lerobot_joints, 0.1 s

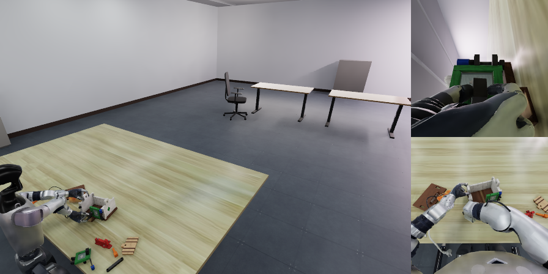R joints -77 22 119 62 -63 -62 40, 303 -29 59, 71 -71 2, 3 0 -100, 14, tips -6 82 131, -3 110 131, -11 81 87, -26 81 86, -39 85 77. L joints -26 45 -40 -2 -20 23 14, 361 92 112, 25 -83 -50, 96 29 0, 34, tips 1 74 135, 0 122 135, 12 82 88, 27 82 88, 40 85 79. Camera -206 -1270 1109, 76 50 -41, 55 -84 0
{"right_j1.pos": -76.9, "right_j2.pos": 21.6, "right_j3.pos": 118.9, "right_j4.pos": 62.2, "right_j5.pos": -63.2, "right_j6.pos": -61.9, "right_j7.pos": 40.2, "right_grip.pos": 16, "right_thumb_x.pos": -5.8, "right_thumb_y.pos": 81.6, "right_thumb_z.pos": 131.5, "right_index_x.pos": -3.0, "right_index_y.pos": 109.7, "right_index_z.pos": 130.8, "right_middle_x.pos": -11.5, "right_middle_y.pos": 80.7, "right_middle_z.pos": 86.5, "right_ring_x.pos": -26.4, "right_ring_y.pos": 81.3, "right_ring_z.pos": 85.7, "right_little_x.pos": -39.3, "right_little_y.pos": 84.9, "right_little_z.pos": 76.8, "left_j1.pos": -26.0, "left_j2.pos": 45.4, "left_j3.pos": -40.2, "left_j4.pos": -1.7, "left_j5.pos": -19.6, "left_j6.pos": 23.4, "left_j7.pos": 13.7, "left_grip.pos": 37, "left_thumb_x.pos": 1.4, "left_thumb_y.pos": 74.0, "left_thumb_z.pos": 134.5, "left_index_x.pos": 0.5, "left_index_y.pos": 122.3, "left_index_z.pos": 134.8, "left_middle_x.pos": 11.7, "left_middle_y.pos": 81.7, "left_middle_z.pos": 87.9, "left_ring_x.pos": 26.8, "left_ring_y.pos": 82.0, "left_ring_z.pos": 88.1, "left_little_x.pos": 40.1, "left_little_y.pos": 85.5, "left_little_z.pos": 79.3}

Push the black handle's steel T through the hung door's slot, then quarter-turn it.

{"right_j1.pos": -76.9, "right_j2.pos": 19.7, "right_j3.pos": 117.2, "right_j4.pos": 59.4, "right_j5.pos": -61.8, "right_j6.pos": -61.8, "right_j7.pos": 42.1, "right_grip.pos": 0, "right_thumb_x.pos": -5.6, "right_thumb_y.pos": 80.9, "right_thumb_z.pos": 131.8, "right_index_x.pos": -3.0, "right_index_y.pos": 109.4, "right_index_z.pos": 130.7, "right_middle_x.pos": -11.5, "right_middle_y.pos": 80.7, "right_middle_z.pos": 86.5, "right_ring_x.pos": -26.4, "right_ring_y.pos": 81.3, "right_ring_z.pos": 85.7, "right_little_x.pos": -39.3, "right_little_y.pos": 84.9, "right_little_z.pos": 76.8, "left_j1.pos": -26.2, "left_j2.pos": 45.1, "left_j3.pos": -40.7, "left_j4.pos": -2.9, "left_j5.pos": -19.5, "left_j6.pos": 24.6, "left_j7.pos": 13.9, "left_grip.pos": 0, "left_thumb_x.pos": 1.3, "left_thumb_y.pos": 73.8, "left_thumb_z.pos": 134.6, "left_index_x.pos": 0.6, "left_index_y.pos": 121.7, "left_index_z.pos": 134.7, "left_middle_x.pos": 11.7, "left_middle_y.pos": 81.7, "left_middle_z.pos": 87.9, "left_ring_x.pos": 26.8, "left_ring_y.pos": 82.0, "left_ring_z.pos": 88.1, "left_little_x.pos": 40.1, "left_little_y.pos": 85.5, "left_little_z.pos": 79.3}
